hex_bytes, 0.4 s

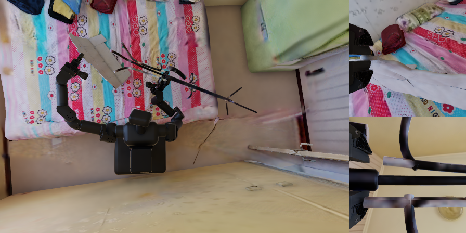R 230 1796 495, 37 -85 38, 10 -36 -93, 45. L -474 1826 627, 18 66 73, -54 69 -49, 9. Camera 2223, 15 98 8, 99 -15 0

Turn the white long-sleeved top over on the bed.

7FC8047FC7FD7FD806FFF800800800800800800FFF
